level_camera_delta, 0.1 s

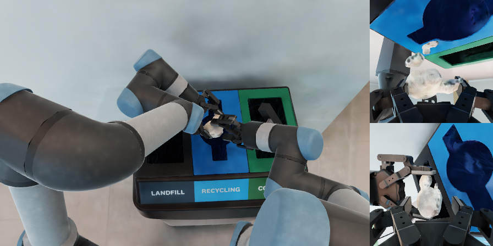R 92 878 402, -67 62 42, 54 79 -31, 66. L 76 889 421, 69 57 -44, 53 0 85, 68. Camera 1007, -2 90 44, 100 2 0

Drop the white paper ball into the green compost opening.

R489509506500500500501 L500500500500500500460
